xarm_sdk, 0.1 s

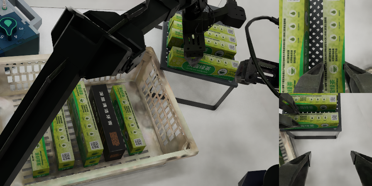R 221 -244 267, 59 -17 -79, -26 -96 1, 69. L 361 -178 173, -10 -39 -92, -97 24 1, 26. Camera -118 201 713, 54 -31 -78, -18 -95 26
right.set_servo_cartesian([221.4, -244.5, 266.6, 179.6, -37.9, -14.9])
right.set_gripper_position(850)
left.set_servo_cartesian([361.0, -178.4, 172.7, 179.4, -23.8, -103.6])
left.set_gripper_position(321)

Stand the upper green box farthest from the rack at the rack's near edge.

right.set_servo_cartesian([221.4, -244.6, 266.8, 179.6, -37.9, -15.0])
left.set_servo_cartesian([359.9, -179.5, 174.7, 179.2, -23.7, -103.8])
left.set_gripper_position(0)
